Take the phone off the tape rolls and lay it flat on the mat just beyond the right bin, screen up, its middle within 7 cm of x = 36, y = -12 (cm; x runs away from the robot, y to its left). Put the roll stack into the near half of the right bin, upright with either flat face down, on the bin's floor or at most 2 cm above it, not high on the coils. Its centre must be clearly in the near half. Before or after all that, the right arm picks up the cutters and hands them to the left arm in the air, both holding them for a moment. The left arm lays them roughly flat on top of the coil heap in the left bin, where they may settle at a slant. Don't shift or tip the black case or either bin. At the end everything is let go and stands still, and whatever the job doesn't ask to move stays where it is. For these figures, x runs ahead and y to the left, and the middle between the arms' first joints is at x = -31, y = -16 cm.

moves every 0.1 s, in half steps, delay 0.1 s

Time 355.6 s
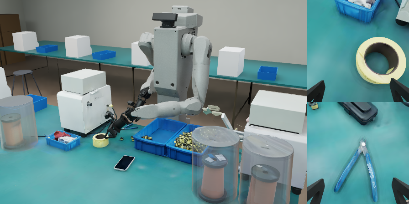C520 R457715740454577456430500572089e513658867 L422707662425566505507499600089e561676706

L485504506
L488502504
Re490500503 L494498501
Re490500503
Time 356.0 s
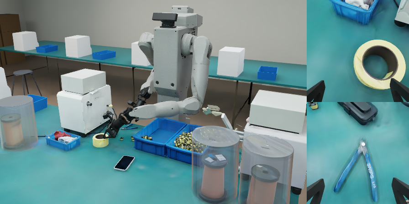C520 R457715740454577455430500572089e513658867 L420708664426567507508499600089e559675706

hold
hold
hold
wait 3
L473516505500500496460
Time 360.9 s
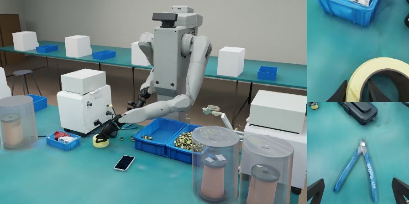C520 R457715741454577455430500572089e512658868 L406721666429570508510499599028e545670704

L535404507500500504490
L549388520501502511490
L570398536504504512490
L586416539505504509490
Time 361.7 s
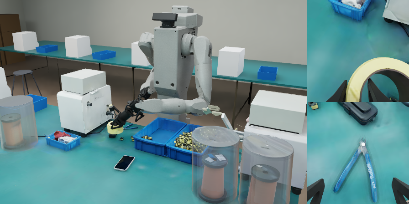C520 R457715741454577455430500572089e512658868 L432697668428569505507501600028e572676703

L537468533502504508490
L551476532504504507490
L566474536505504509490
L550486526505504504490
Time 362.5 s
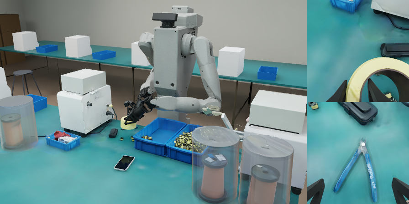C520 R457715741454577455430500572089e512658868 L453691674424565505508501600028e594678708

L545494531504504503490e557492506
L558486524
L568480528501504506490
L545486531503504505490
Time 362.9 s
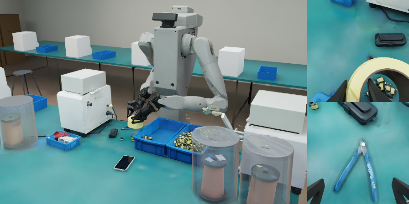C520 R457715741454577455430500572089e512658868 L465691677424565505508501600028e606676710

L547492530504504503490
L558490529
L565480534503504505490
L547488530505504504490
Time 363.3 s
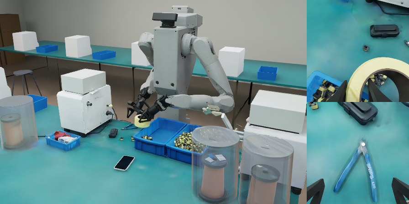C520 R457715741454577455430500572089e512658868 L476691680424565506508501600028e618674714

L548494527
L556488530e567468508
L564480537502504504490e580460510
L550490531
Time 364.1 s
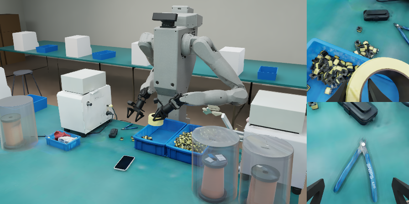C520 R457715741454577455430500572089e512658868 L499691685424565505508501600028e641663719

L537522528504504498490
L532534522
L538546525504502498490
L529534521
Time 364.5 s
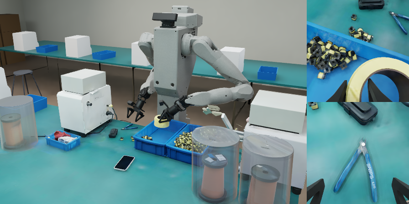C520 R457715741454577455430500572089e512658868 L508697688426567506509501600028e650657722

L513538516e508492503
L494538510501502502490e496504500
L495540507502502499490
L493526513
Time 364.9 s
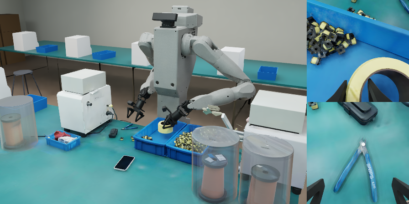C520 R457715741454577455430500572089e512658868 L513708688429570504508501600028e653655723

L489516513
L487512509502502504490
L488512506
L487506509
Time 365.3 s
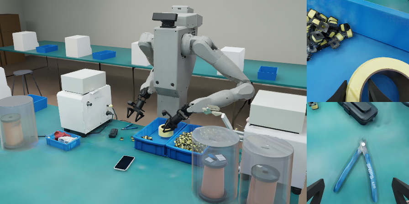C520 R457715741454577455430500572089e512658868 L514714689430571506509501600028e652656724

L487504509
L487500509
L488500511
L488500511
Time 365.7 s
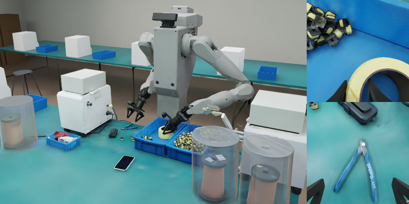C520 R457715741454577455430500572089e512658868 L514717689431572506509500600028e651657725

L489500510
L488496511
L488494508
L488492508
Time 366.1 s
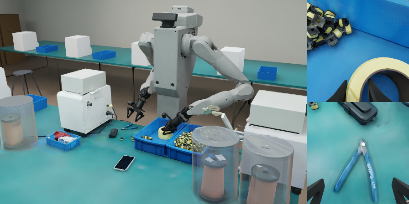C520 R457715741454577455430500572089e512658868 L514718689430571506509501600028e651657725

L488492508
L488492508
L492494506
L494494505
L497496504
L497496504
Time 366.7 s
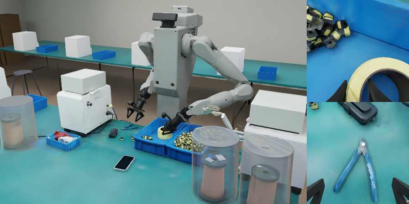C520 R457715741454577455430500572089e512658868 L513718690429571506509500600028e650658725

L499496503
L498496501
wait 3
R499522494 L500498500499500498519
R495546487499502498500 L500498500499500498519
R495558487 L500498500499500498518
R497554490 L504504498
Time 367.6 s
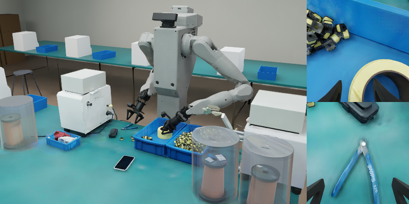C520 R456720739454577456431500572089e511659866 L512717691429570507510500600044e650658725

R500538496 L506480499
R499526498 L504448500
R500514500 L501448502
R500508500 L511450499
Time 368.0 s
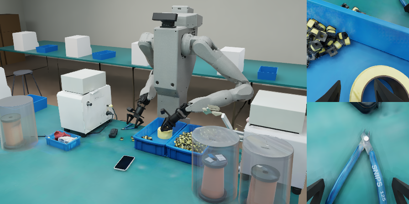C520 R456727739454577456431500573089e511661864 L510709691428569507509500600046e651657724

R500506500 L521448496
R500506500 L521440498
R502504499 L514458502
L520476503
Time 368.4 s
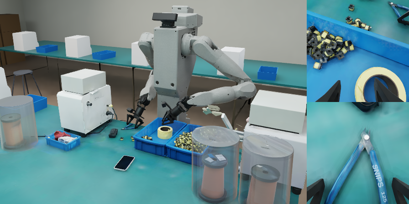C520 R456728739454577456431501573089e510661864 L512697689428569506509501600046e654653722

L525478501
L528484501
L522484500
L518488500
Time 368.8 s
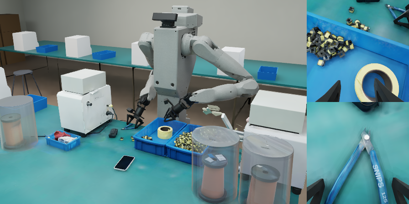C520 R456728739454577456431501573089e510662864 L516693689428569506509500600046e658649721

L515492503
L515494503
L514494502
L514494502
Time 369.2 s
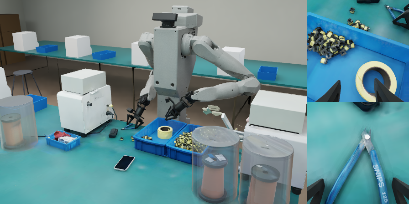C520 R456728738454577456431501573089e510662864 L518690689428569506509500600046e660646720

L512494501e512478489
Re490502503 L508500503e510482488
Re490502503 L507502496
L504504498
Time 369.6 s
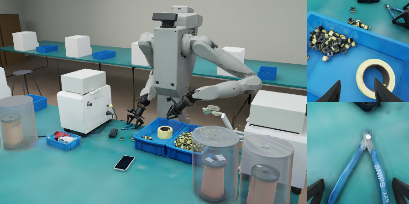C520 R456728738454577455431501572089e510662864 L520688688429570506509500600046e662643719

L503504501
L503504501
hold
R498500501500502500460
R498500501500500500460
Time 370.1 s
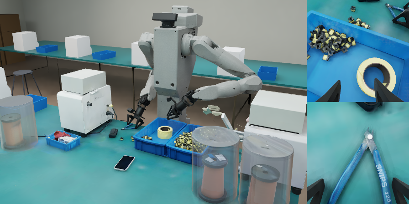C520 R456728738454577455431501572082e510662864 L520688688429570506509501600046e662643718

R502500499500500500460
R501504502502500499460
R502506504502500499461
R505508502502498499472
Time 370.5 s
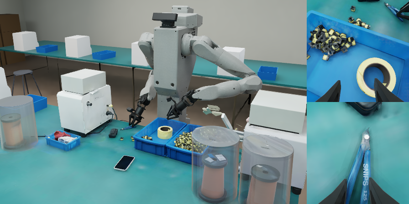C520 R455727738453576455432501573029e509662864 L520689688429570506509501600046e662643719

R504508503502500499472
R501506502502500499472
R502506504
R504506503
R504506503
R502506504
R502506504
R501506502
R501506502
R504506503
R504506503
R502506504
R502506504
R502506504
R501506502
R501506502502500499540
R504506503502500499540
R504506503502500499540
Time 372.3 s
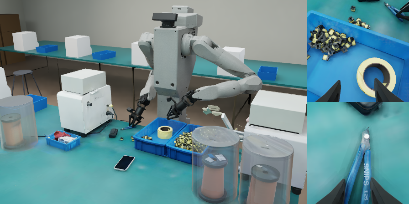C520 R456728738453577456431501573043e509662864 L520689688429570506509501600046e662643719

R497494499498500501536
R500492496496500500522
R496492497498500501510
R496494497
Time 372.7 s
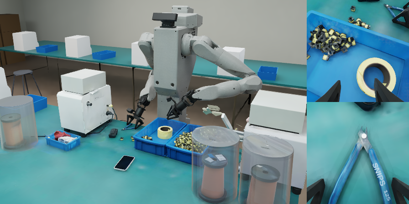C520 R456729738454577456431501573089e510662864 L520689688429570506509501600046e662643719

R497496499
hold
R500496500504510498500
R501496502506520495500
R504496500504524491500
R504496495501514493500e531506477 Le500500500
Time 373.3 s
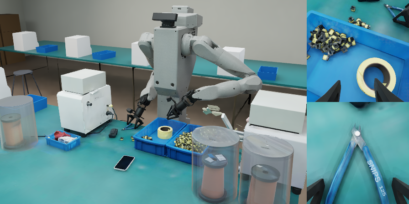C520 R456729739452579462437500578089e514662861 L520689688429570506509501600046e662643719

R501496497502512495500
R496498502504508498500
hold
hold
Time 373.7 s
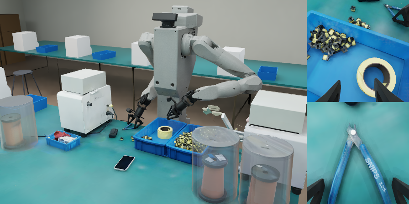C520 R456729740452581467444500583089e519663857 L520689688429570506509501600046e662643719

hold
hold
hold
R499500498498492501460
R500500496498484501460
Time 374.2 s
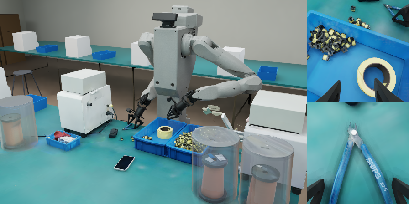C520 R456728739452581467444500583082e519663857 L520689688429570506509501600046e662643719

R498502501500488500460
R500504504502496499460
R504506503502500499461
R502506504502500499478
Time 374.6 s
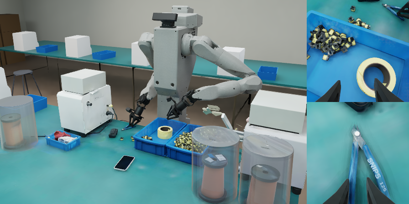C520 R455727738454580462438501579014e515664859 L520689688429570506509501600046e662643719

R502506504502500499495
R501508506
hold
hold
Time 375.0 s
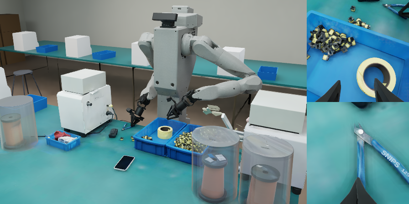C520 R456728738455581463438501578000e515663859 L520689688429570506509501600046e662643719

hold
hold
R496470502498494501540
R494438505498490501540
R483448511497478504540
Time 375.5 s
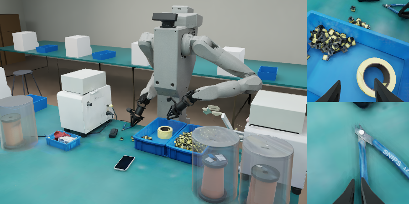C520 R456725738456581462436501577019e514663860 L520689688429570506509501600046e662643719

R479482516497470504540
R481506516500474504540
R481506516502480504532
R491502509498482501516
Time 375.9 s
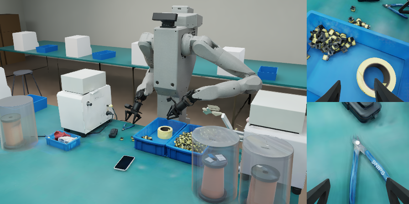C520 R452721740460579454425501566079e501660869 L520689688429570506509501600046e662643719

R493502508498480501505e420480533
R489502510499484503500e423480529
R486502507499482503500
R488502508499482503500
